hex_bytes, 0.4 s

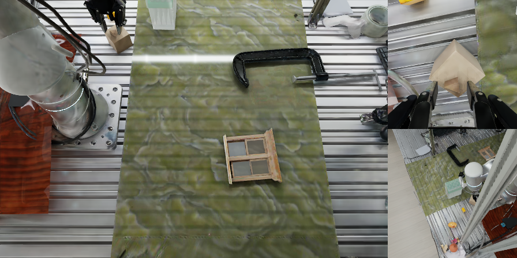R -264 738 616, -3 98 -19, 98 -1 -18, 39. Camera 818, 0 94 35, 100 0 0

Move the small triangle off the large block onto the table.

80E8028317F580580195B
